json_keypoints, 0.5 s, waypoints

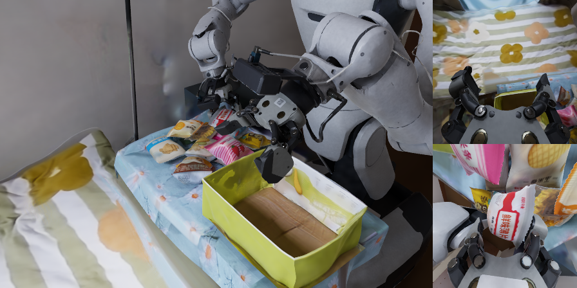R 228 -205 100, -6 39 -92, 46 -81 -37, 89. L 563 251 376, 81 -10 -58, -12 -99 1, 121. Camera 847 598 711, -48 -67 -57, -81 58 0
{"right": {"points": [234.5, -252.1, 209.9, 202.8, -161.0, 120.0, 252.9, -249.0, 79.4]}, "left": {"points": [465.5, 263.5, 445.8, 553.9, 181.3, 376.8, 571.3, 320.8, 376.1]}}

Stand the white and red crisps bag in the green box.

{"right": {"points": [234.7, -252.4, 209.4, 204.9, -163.8, 117.9, 252.9, -248.0, 79.9]}}
